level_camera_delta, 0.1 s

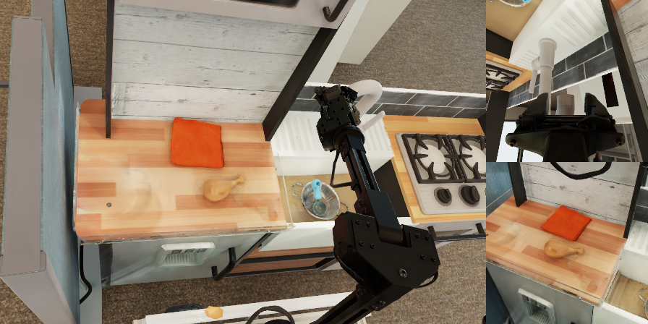R 351 559 464, 42 67 61, -81 -3 58, 49. Camera 876, 25 84 47, 96 -29 0

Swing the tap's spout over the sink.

R514500507498502499501
